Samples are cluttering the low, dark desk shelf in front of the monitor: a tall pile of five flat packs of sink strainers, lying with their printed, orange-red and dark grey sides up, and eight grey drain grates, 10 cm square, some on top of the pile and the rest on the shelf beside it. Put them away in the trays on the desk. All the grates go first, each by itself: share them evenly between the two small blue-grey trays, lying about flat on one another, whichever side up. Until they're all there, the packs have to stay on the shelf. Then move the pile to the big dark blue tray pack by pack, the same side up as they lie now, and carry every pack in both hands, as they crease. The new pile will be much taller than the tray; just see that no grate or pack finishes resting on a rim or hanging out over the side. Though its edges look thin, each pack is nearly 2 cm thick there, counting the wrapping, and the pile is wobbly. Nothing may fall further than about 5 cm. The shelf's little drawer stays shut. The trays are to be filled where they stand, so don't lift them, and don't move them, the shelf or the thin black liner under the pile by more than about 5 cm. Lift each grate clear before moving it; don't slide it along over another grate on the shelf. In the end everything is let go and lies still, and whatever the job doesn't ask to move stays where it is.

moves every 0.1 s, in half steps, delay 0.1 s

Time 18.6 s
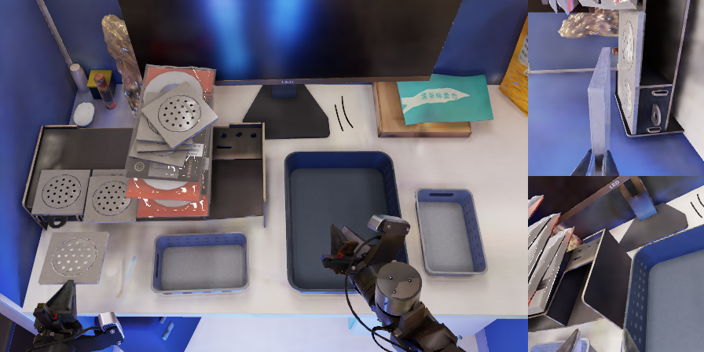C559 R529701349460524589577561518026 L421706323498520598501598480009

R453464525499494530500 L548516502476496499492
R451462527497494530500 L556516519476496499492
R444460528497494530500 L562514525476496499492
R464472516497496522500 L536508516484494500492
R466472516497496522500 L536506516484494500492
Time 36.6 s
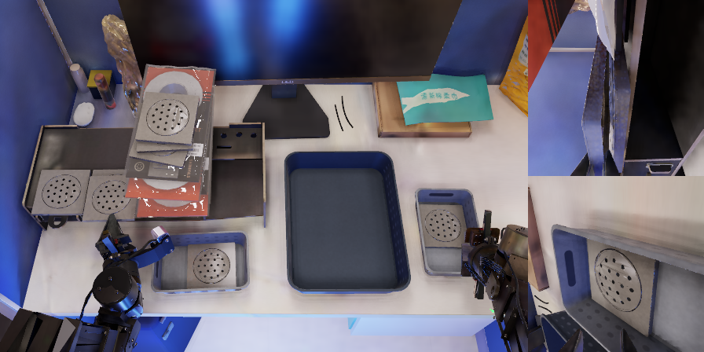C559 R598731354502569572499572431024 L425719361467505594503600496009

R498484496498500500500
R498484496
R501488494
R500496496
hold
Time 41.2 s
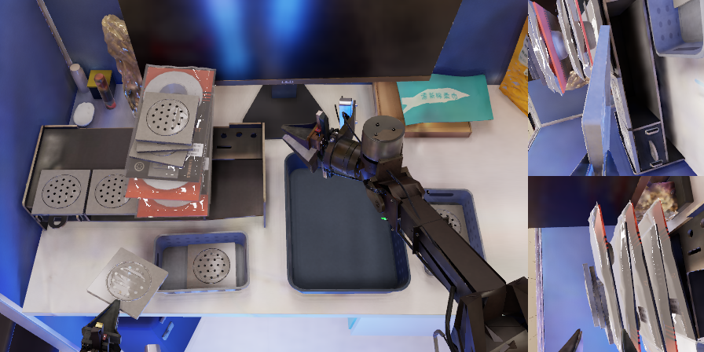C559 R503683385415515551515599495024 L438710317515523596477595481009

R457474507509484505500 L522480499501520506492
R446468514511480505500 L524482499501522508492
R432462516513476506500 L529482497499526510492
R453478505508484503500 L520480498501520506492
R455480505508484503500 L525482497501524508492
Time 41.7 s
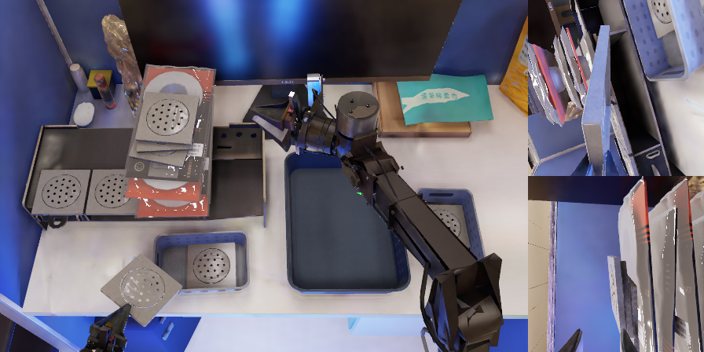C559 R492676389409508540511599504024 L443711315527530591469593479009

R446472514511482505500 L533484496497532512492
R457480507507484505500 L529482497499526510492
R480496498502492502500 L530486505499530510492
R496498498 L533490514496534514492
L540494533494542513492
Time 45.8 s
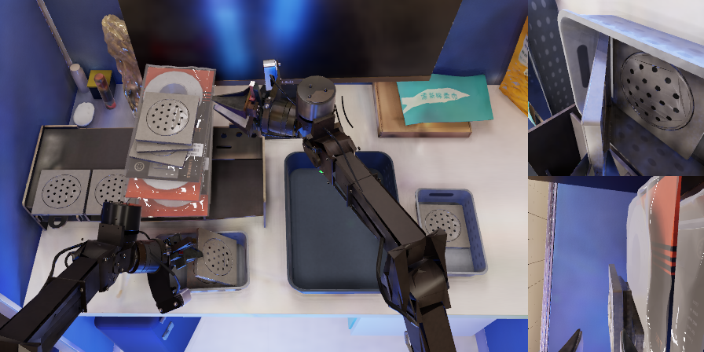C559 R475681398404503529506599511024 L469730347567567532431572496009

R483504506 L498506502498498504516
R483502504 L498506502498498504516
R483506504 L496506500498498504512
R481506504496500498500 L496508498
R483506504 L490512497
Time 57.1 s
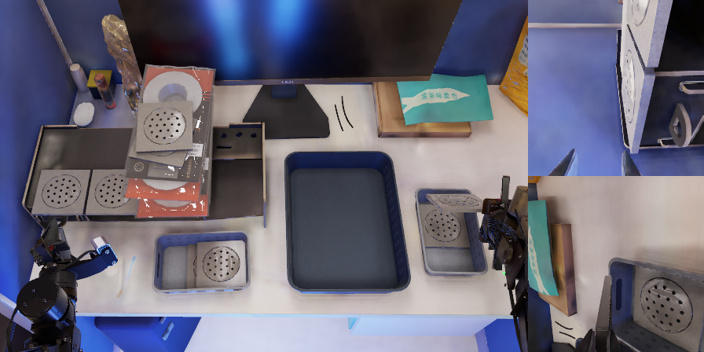C559 R606716362518569570500571430009 L401715355471507596503600494029

R499558508500502500492 L494536515
R499564510 L494530515506498499500
R499554512 L494514515
R499542512 L496500516
R501526508 L496492516
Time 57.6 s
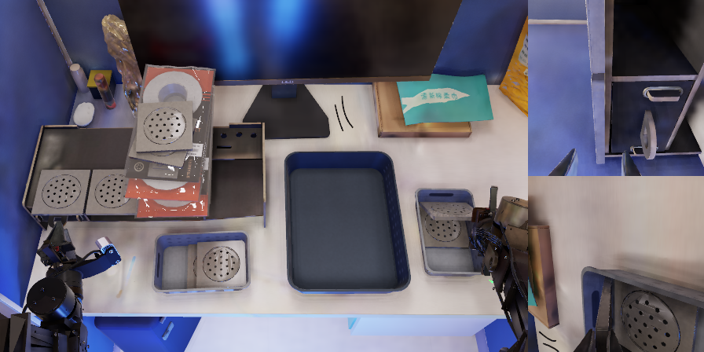C559 R606730364519569570500571430009 L400721359470505595503600496029

R499518506 L496500514
R498510502 L496504514
R498506500 L496506514
R498504498500502502516 L497506512
R498504498500502502516 L497506510
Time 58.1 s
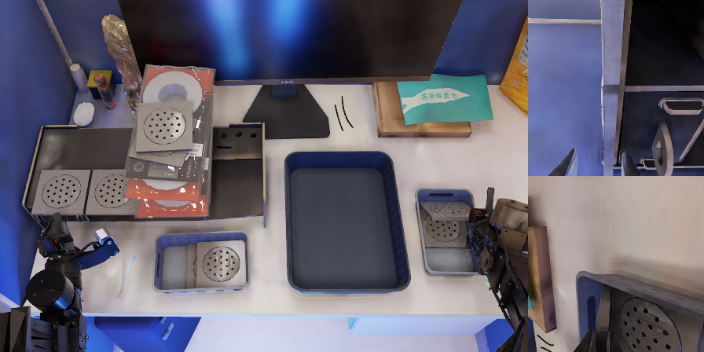C559 R606731365519568571499572431017 L399720362469504595503600497029

R498506496498500500512 L499506510
R496506496 L499504510
R497512490 L501506510
R498518486 L499506510
R500522482 L499506510
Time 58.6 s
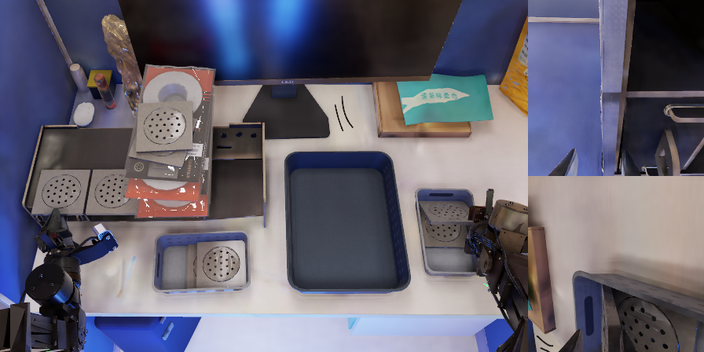C559 R605733364519569569499571429024 L398721364469504595503600497029

R500522484 L499504510
R500526484 L501506510
R500526486 L501506510
R498524486 L501506506
R496524483 L502504502
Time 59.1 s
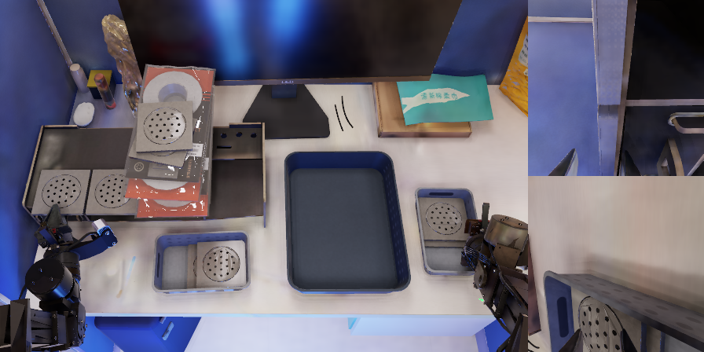C559 R605739360519569570499571430024 L397721366469504595503600497029

R494508479 L504504500
R495496475 L504504500
R495470477 L504504500498500500471
R494462479 L504504500498500500471
R494464481 L504504500498502500485
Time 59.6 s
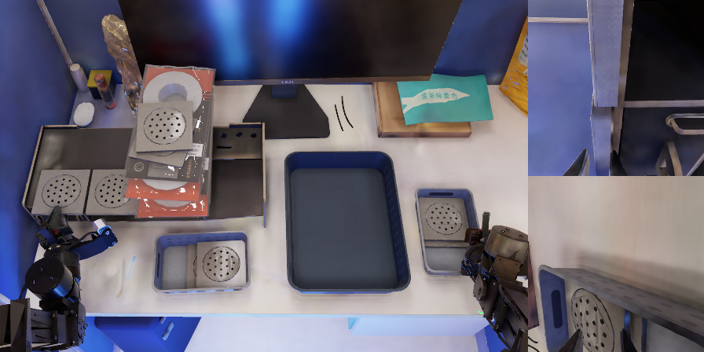C559 R604735356520568571500572431024 L397721366469504595503600496009

R495482487 L502504500498502500492
R495486489 L502504500498500500492
R495484491 L502504500498500500492
R497480494 L500504500
R496484496 L500504500
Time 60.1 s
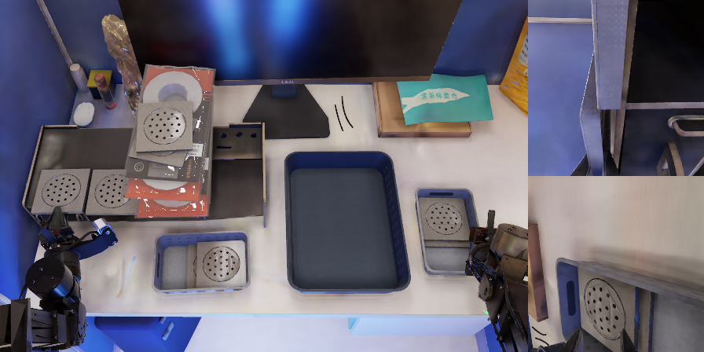C559 R604730354519568571499572431024 L397721366469504595503600496009

R497486494 L500504500
R498486496 L500504500
R498486496 L500504500
R498488496 L500504500
R496494496 L500504500
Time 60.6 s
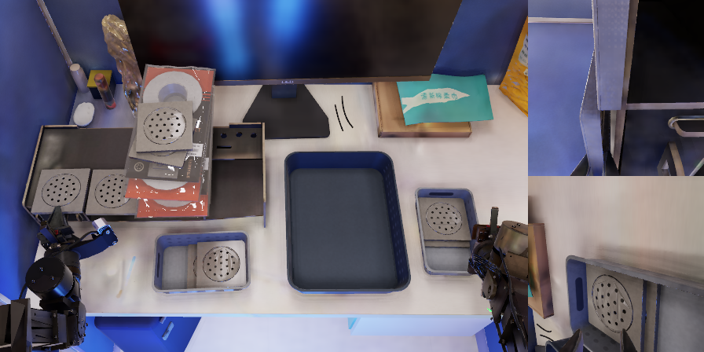C559 R603727353519568570499572430024 L397721366469504595503600496009

R498498496 L500504500
L500504498
hold
hold
hold
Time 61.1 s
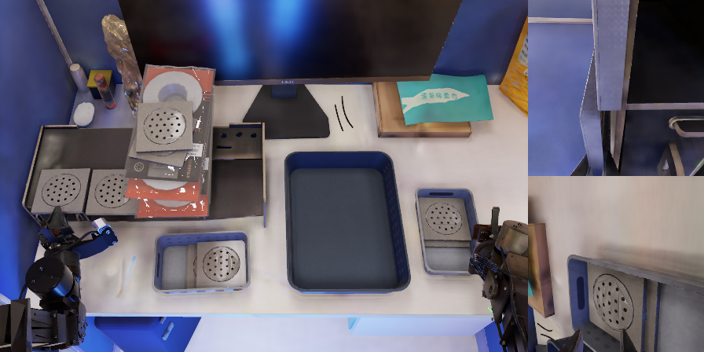C559 R603726353519569570499572430024 L397721366469504595503600496009

hold
hold
hold
R471490507504490502500 L500494500502500502492
R442478513506482505500 L500484500506500503492
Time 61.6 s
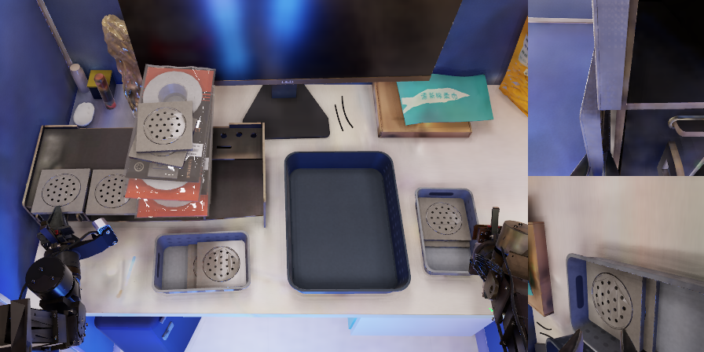C559 R603726353518568571500572430024 L398721366469504595503600496009

R446482512506482505500 L500484500506500503492
R447482510505482507500 L500474496508500501492
R440480511505480507500 L501464492510500503492
R426476514505476507500 L501456492514500504492
R448482510504484504500 L498456496514498504492
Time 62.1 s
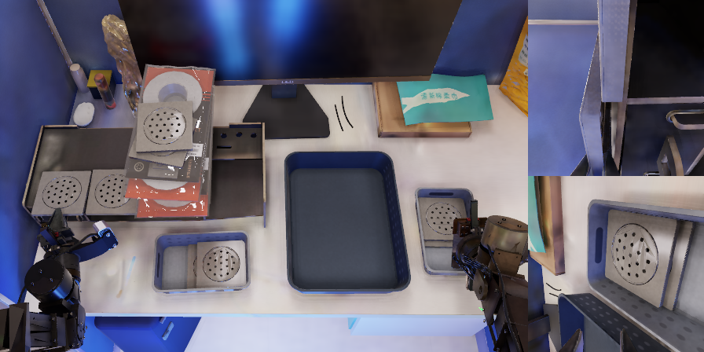C559 R588720356502565576509575435024 L398720364470505595502600495009

R448484510506484505500 L498452480516498504492
R438480511506480505500 L498448462516498504492
R426472516507476507500 L497444453516498504492
R448478512506482505500 L497444471518498504492
R448482510506482505500 L496454461518498504492
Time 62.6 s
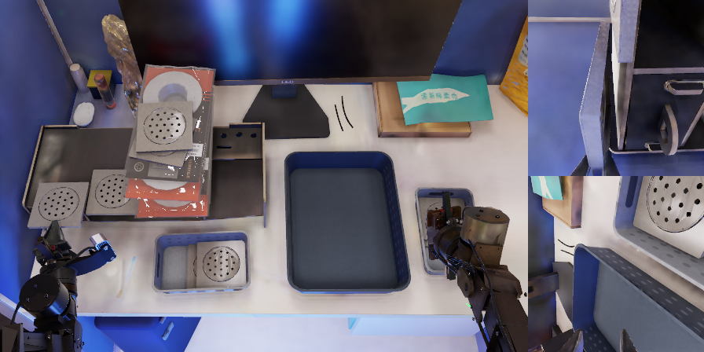C559 R574715359488561578517579441024 L399717356470506595502600495009

R438480511506480505500 L496462443516500504492
R424474513507474507500 L496458433518500504492
R448482512506482505500 L497456457518500504492
R450480512506482505500 L503456470515504506492
R438476515507478505500 L510458469513508508492
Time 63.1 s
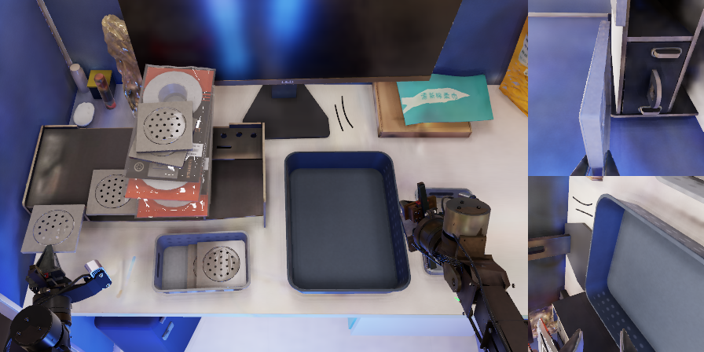C559 R562711361474558577523582447024 L399717343471506596503600495009

R424472515509474507500 L514464465511510509492
R447482510507482505500 L510468479509506507492
R448480512507482505500 L517468490507510509492
R438474515507478505500 L525470495505516513492
R424468515509472505500 L535472496504522515492
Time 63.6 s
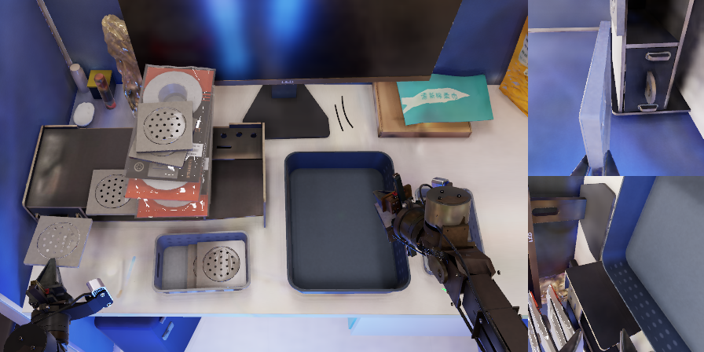C559 R545704364456552574528586457024 L405717337482509598498600491009

R447478510507482505500 L522472499507514511492
R448480510506482505500 L522472499505514511492
R438476513507478505500 L527470497505518513492
R424472513509472505500 L534474498502522514492
R447480508507480505500 L524476501505516511492
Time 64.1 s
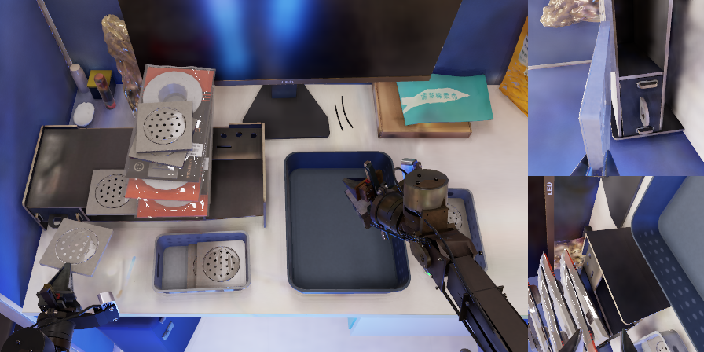C559 R532700367444547568531588465024 L412717335496513599491599486009

R447478508507482505500 L524474501505516511492
R436474513507478505500 L528472499505518513492
R422470513509474505500 L534472498502522514492
R447480508507482505500 L524472503505516511492
R447480508507480505500 L524472503505516511492
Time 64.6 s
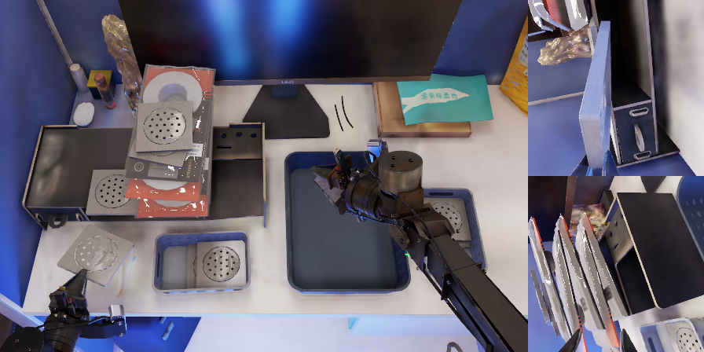C559 R519694369432541561533591475024 L419718333509520597484597481009

R436474511507476505500 L528470503505518513492
R424470509509472505500 L534470502504524515492
R447480504506480505500 L524472503507516511492
R449484504504482504500 L524472503505516511492
R437478509506478505500 L528472503505520513492
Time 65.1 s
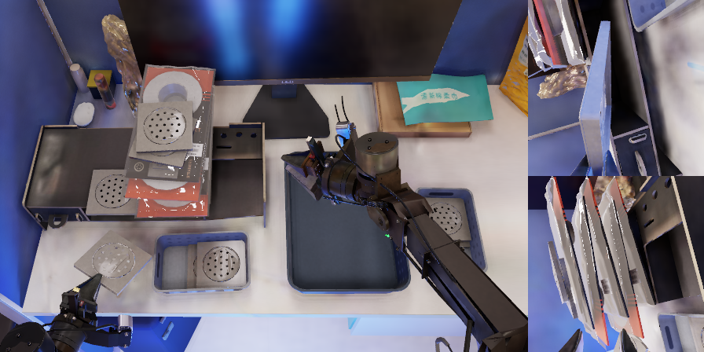C559 R506689373422536551533593485024 L425719331521527594476595478009

R423474507507472505500 L536472502503524512492
R447484502506480505500 L526474503505516509492
R449484502506480505500 L524474503507516511492
R439476509507478505500 L528472503505520513492
R425472505507472505500 L536472502505524513492
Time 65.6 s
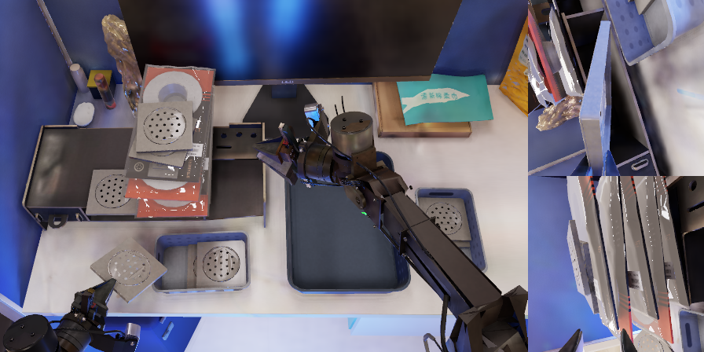C559 R492683376413530539531595496024 L433719330534535587467591476009

R448484500504480502500 L526474505507518509492
R450486500504480502500 L531476508505522511492
R439478507506476505500 L543474513503528512492
R448484500506480505500 L537474512503524510492
R475498493502488502500 L538478522501526512492
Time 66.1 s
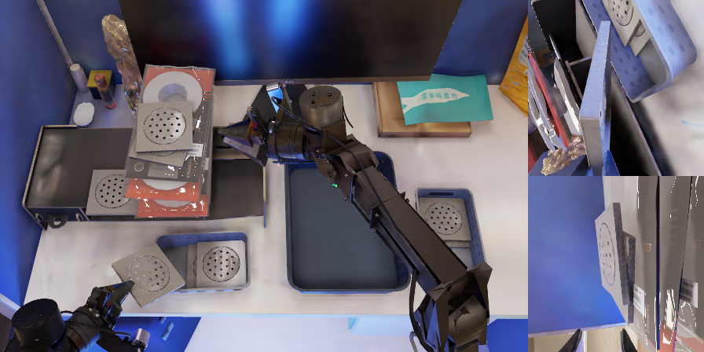C559 R478678378407525525528596505024 L441720329546543577457587477009

R494502495 L548480536498532514492
R498500498 L557478543498536516492
L559480545498538516492
L559482547498538514492
L557484543497536512492
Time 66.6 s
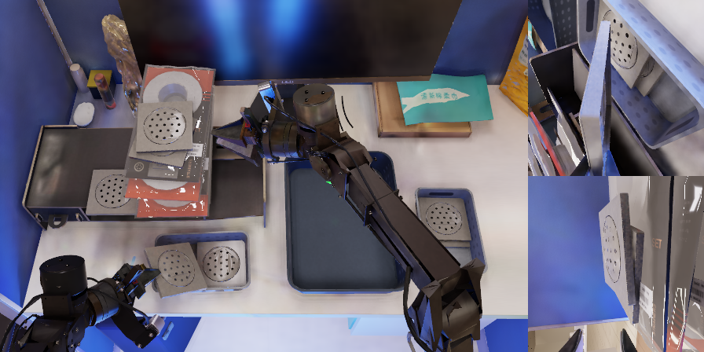C559 R478678377406525524527596506024 L454720336559557557442579481009

L539482531501526508492
L533482526503522506492
L535482530504522504492
L535482530504522504492
L529482526504518502492
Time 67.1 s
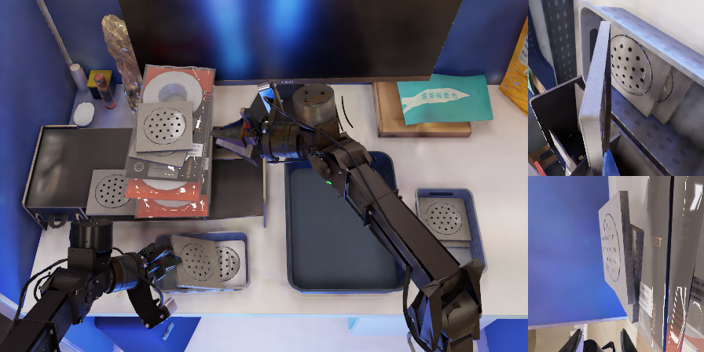C559 R478678377406525523527596506024 L463721341564566540433573487009

L526480523506516503492
L522480523506514501492
L520480522506512501492
L520482520506510499492
L520482520506510499492
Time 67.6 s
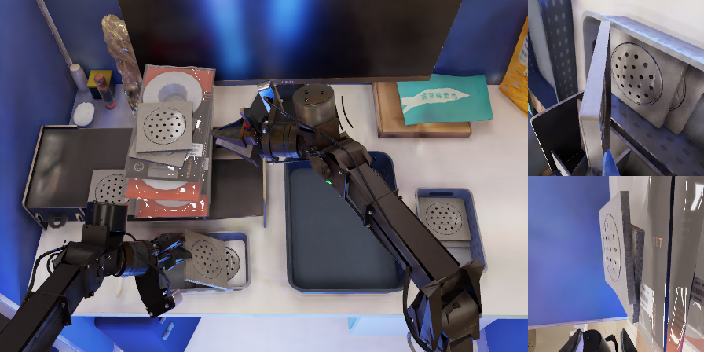C559 R478678377406525523527596506024 L466721343565569533430571490009

L520482520508510499492
L514480518508508499492
L510480515510504497492
L506480517510502497492
L506480517511502495492
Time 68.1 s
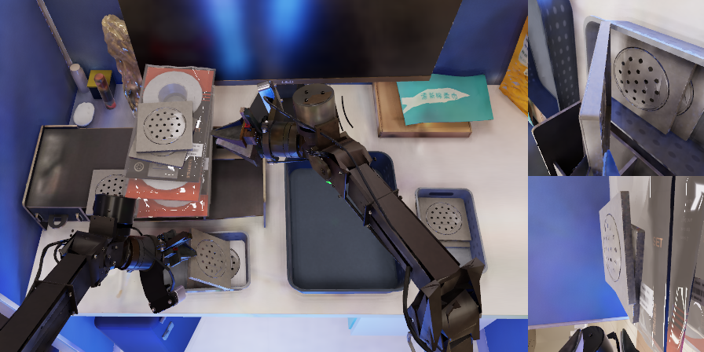C559 R478678377406525523527596506024 L468722344565570529429570491009

L506480517511502495492
L506480517511502495492
L507484513508502497492
L503490508506502499492
L502494504
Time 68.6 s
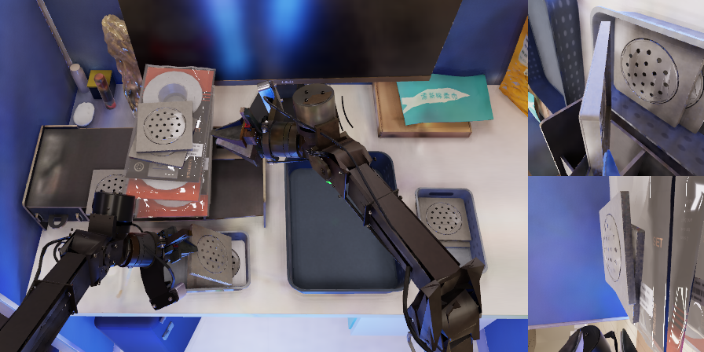C559 R478678377406525523527596506024 L468720346566568531429571494009

L502496502
hold
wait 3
L506516503
L513530506
L515542506
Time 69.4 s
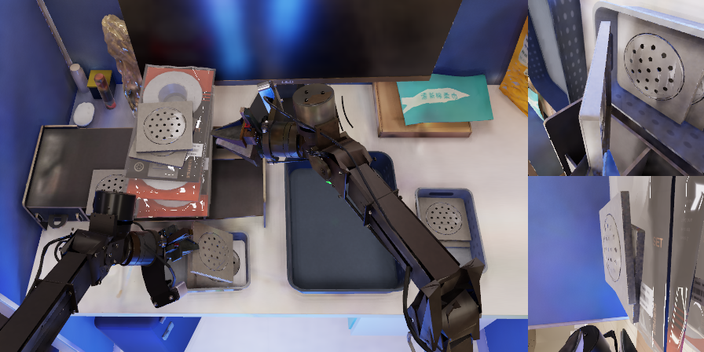C559 R478678377406525523527596506024 L470722347567567532430571497009

L513544506
L507534505
L502526502
L498514502
L496510502
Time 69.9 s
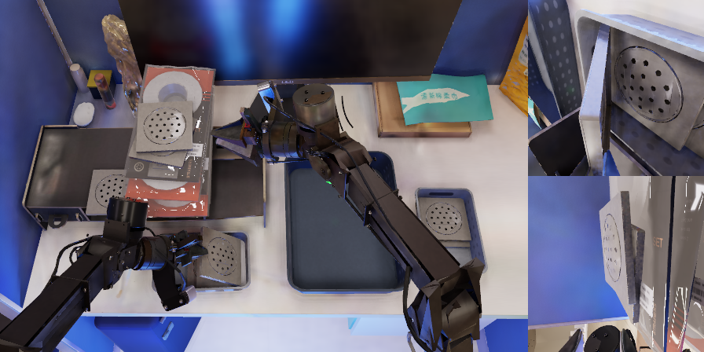C559 R478678377406525523527596506024 L472727347567567531430572497009

L496508500498496502516
L496508500498498502516
L496508500498498502512
L496508498
L496506498
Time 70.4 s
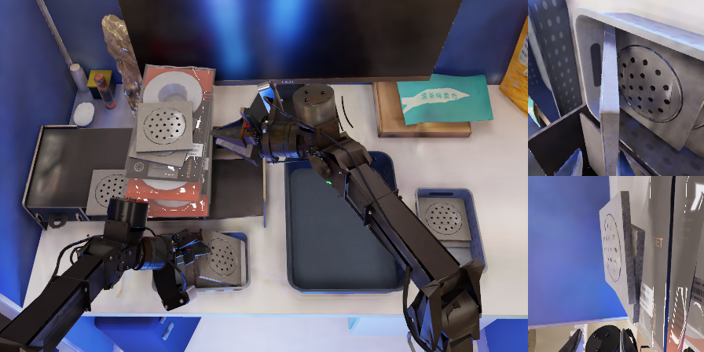C559 R478678377406525523527596506024 L472727347567567532430572497024

L496506500
L498504500
hold
hold
L492508499
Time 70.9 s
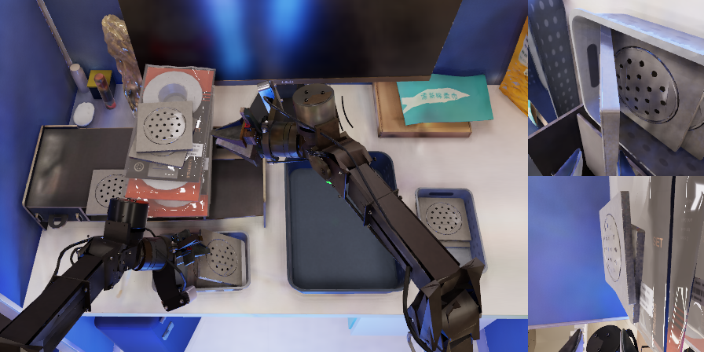C559 R478678377406525523527596506024 L472728347567567532430571496024

L486514498
R488512501500498498500 L480522498
R478526501500494498500 L480522498
R474536501498490498500 L484526498
R474536501498490500500 L490526499
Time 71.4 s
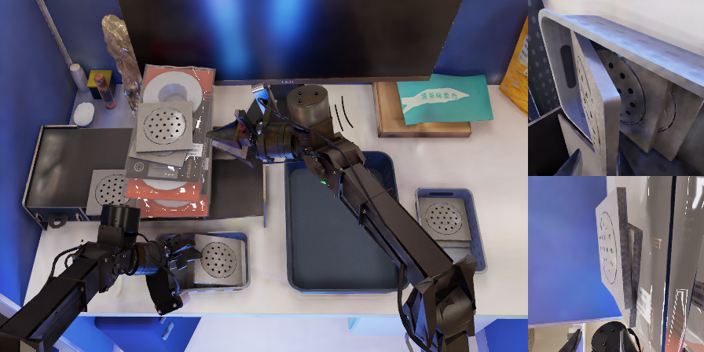C559 R474683377405526519528596507024 L466735347565569532429570494024

R480522502500494500500 L490526499
R482508500 L490524499
R484498500502498500500 L484512496
R484500502 L481500492
R492504503 L479474490502500498500
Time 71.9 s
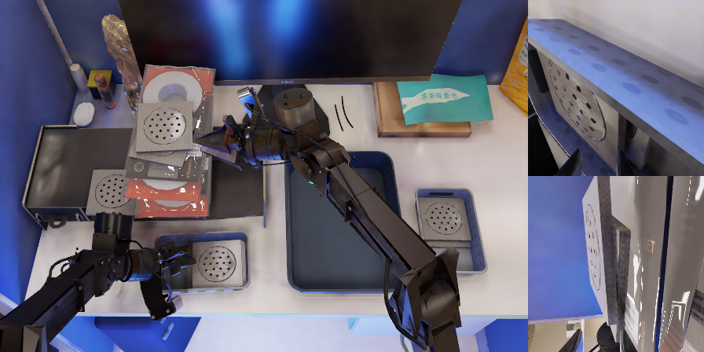C559 R469684377405525517527596509024 L463739346566568532430571494024

R498506502 L483456486
R502504504 L489452489
R502502504 L495462491500500498500
R504502504 L497468494
R504504502 L498470496
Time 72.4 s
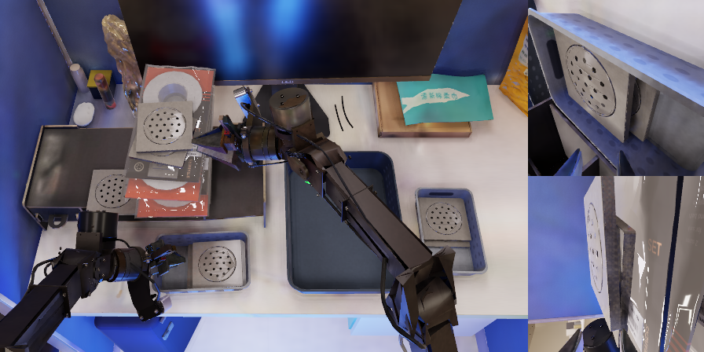C559 R469685377405525516527596509024 L460731344565568533430571494024

R504504502 L498474498
R502502502 L498478496
L498478496
L500476496
L500476498
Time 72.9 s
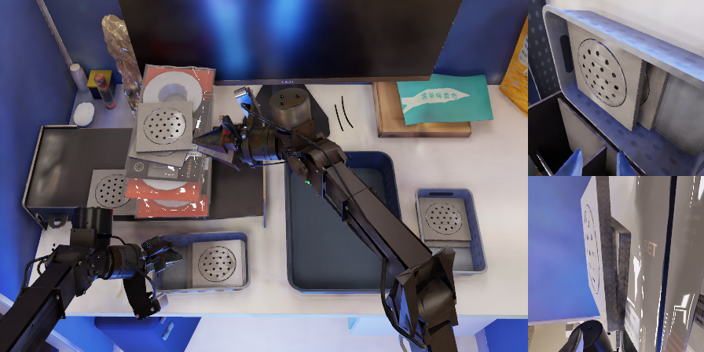C559 R469685378405526517527596508024 L459727344565568533430571493024

L500482498
L500488498
L502492498
L502492498
L504490498
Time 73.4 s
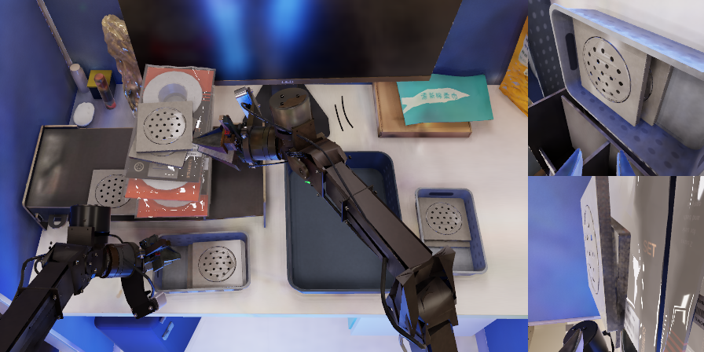C559 R469685378405526517527596508024 L458726344565568533430571492024

L504492498
L502494500
L502496500
hold
hold
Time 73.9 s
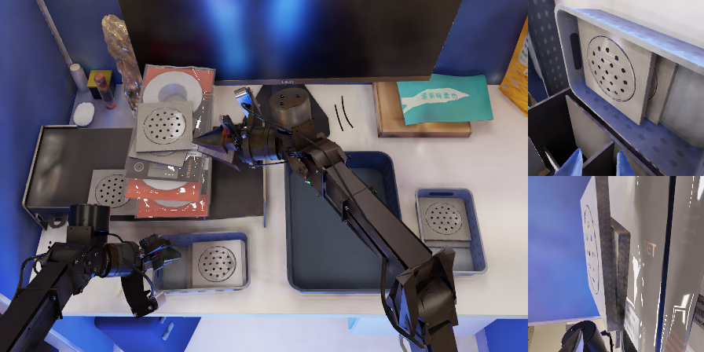C559 R469685378405526517527596508024 L459725344566567533430571494024

hold
R498502502500498500500
R496504502
R494504501500496500500
R492504501
R488502499502494500500
R486500498502494500500
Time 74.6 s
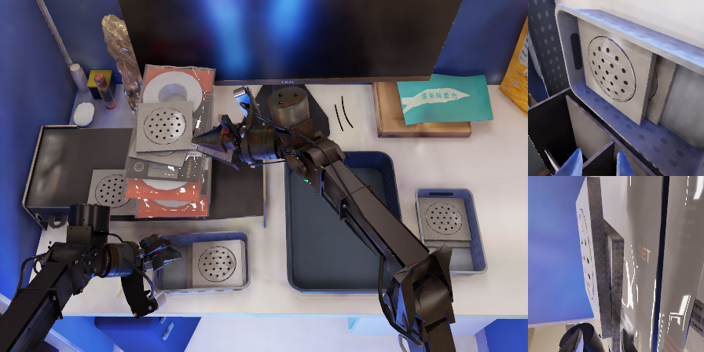C559 R468686379405526516528596507024 L459725344566567533430571494024

R484500496502494500500
R485500494
R485500494
R484498496
R488498497
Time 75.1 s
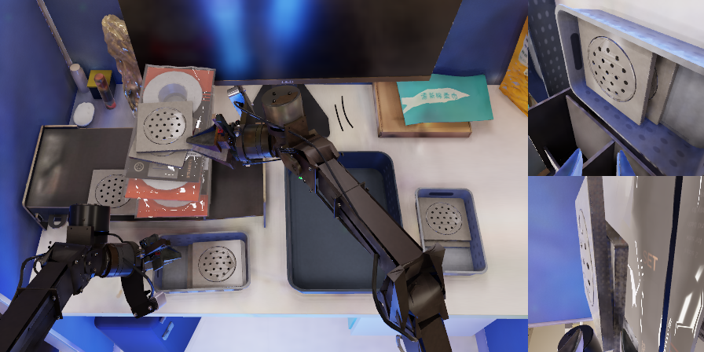C559 R465686379405526515528596508024 L459725344566567533430571494024

R494500497
R496500498
R496500498
R496500498500498502484
R496500498500496502484
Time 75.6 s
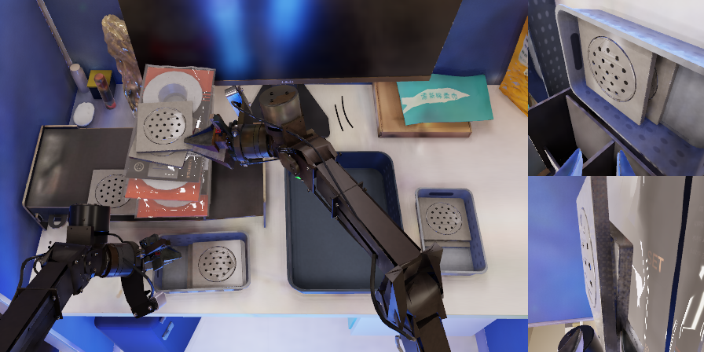C559 R465686379405526515528596508016 L459725344566567533430571494024

R496500498500498502493
R498498498
hold
hold
hold
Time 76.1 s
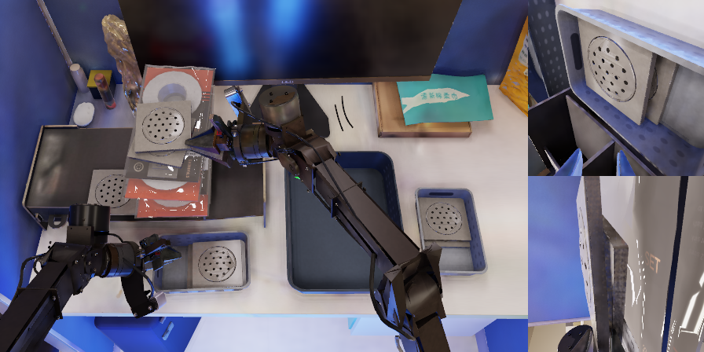C559 R465687379404526514527596508011 L459725344566567533430571494024

hold
R498494498501498508489
R498488498502496514489
R500480496503496523490
R504472498505496529490
R506462499505498531490
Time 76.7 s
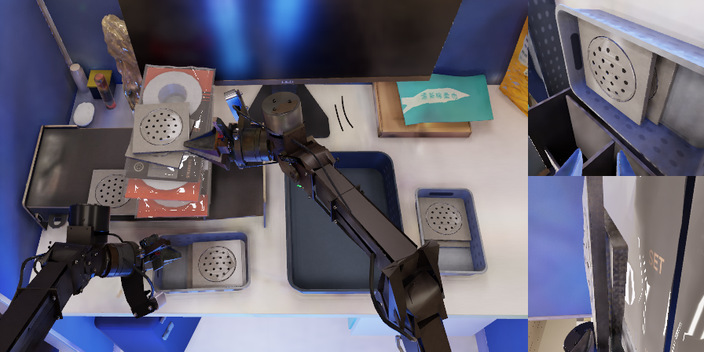C559 R464687378402514511515598509010 L459725344566567533430571494024

R508454499506498531490
R514444498507498523491
R518438498508500515491
R514454500505502509491
R510472503504502504491
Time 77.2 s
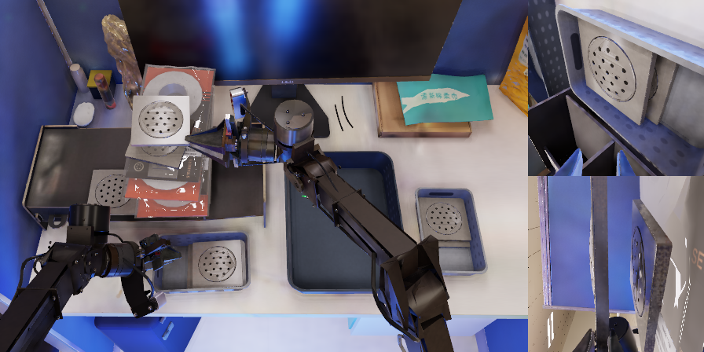C559 R465679377400500510501599511010 L459725344566567533430571494024

R506484503
R506488503
R506486505
R506486505
R504488504
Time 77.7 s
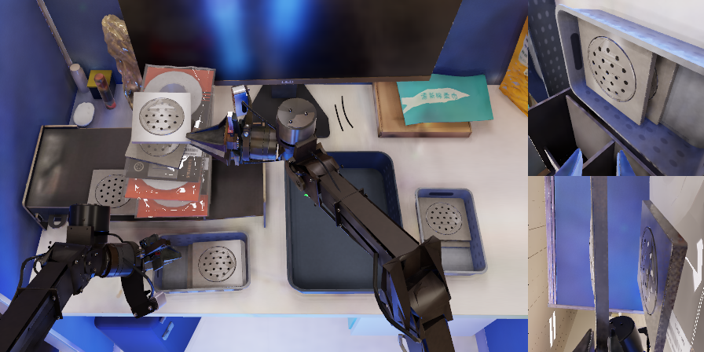C559 R466679377400499509500599510010 L459725344566567533430571494024

R502490502
R502492500
R500496500
hold
hold
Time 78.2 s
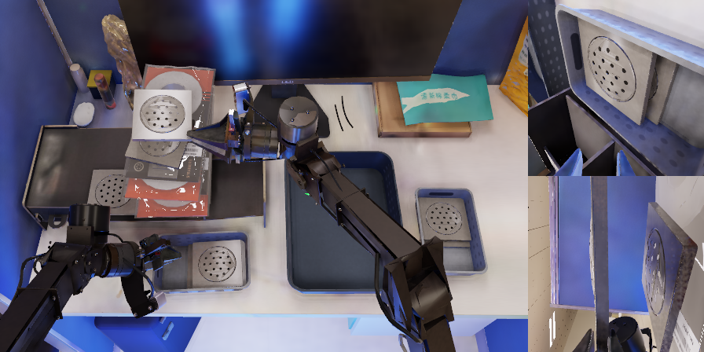C559 R466678378400499510500599511010 L459725344566567533430571494024

hold
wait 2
R525500497498512500491 L494498501502490496506
R551498492496522498491 L490496503507482493506
R569492492494528497491 L485492508509474489500
R577490495494532497491 L482492512512472487500
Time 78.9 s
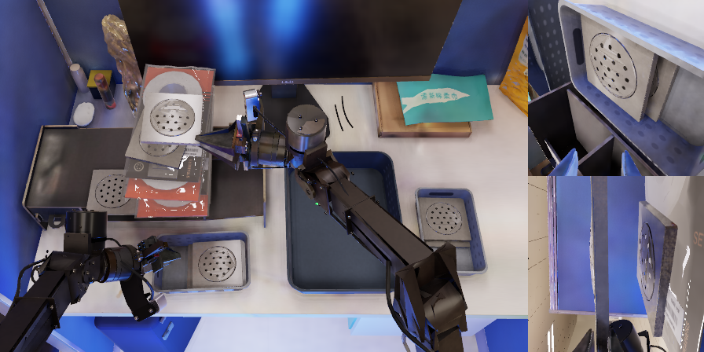C559 R473677375402501520503600508010 L458724343565564541434574491029

R565498497494528497491 L482492512509476489500
R563502497494526497491 L482492514509474489500
R567504494493528495491 L480492514511472489500
R561502495492526497491 L480494514511474491500
R563512495492526497491 L480492514511474489500
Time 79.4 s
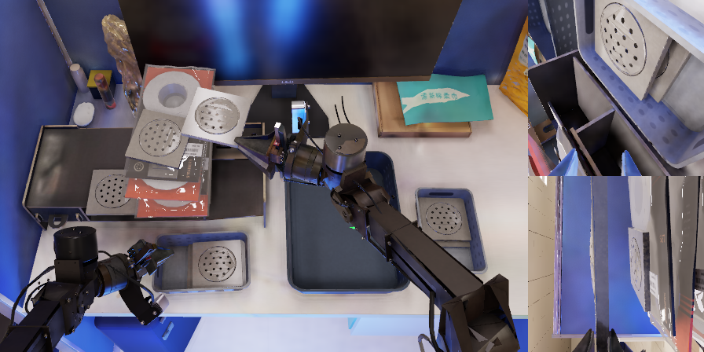C559 R490675373410505542507600503010 L454722344562554557443581485029

R569528494489528495491 L478492514511472489500
R561528495491526495491 L480492514509474489500
R561530495490526497491 L480490514511474489500
R565538493490526497491 L479490512511472489500
R563540493490526497491 L479490512511472489500
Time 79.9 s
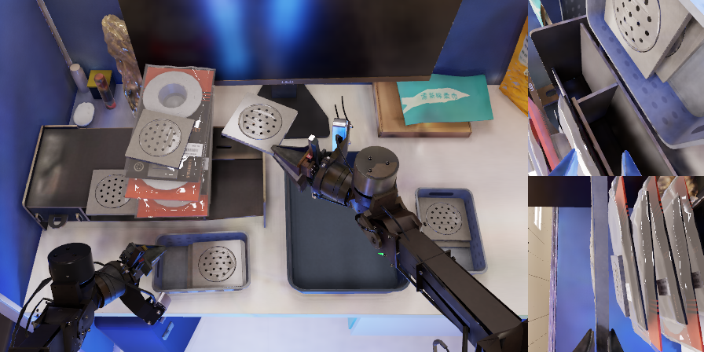C559 R505681370421512560511599495010 L451721345554544571453586482029

R565536495492528497491 L480488514511472489500
R567538496492528497491 L480488514511472489500
R565538495492526497491 L479488512511472489500
R565538493492526497491 L479488512514472487500
R567538494492528497491 L477488511514472487500
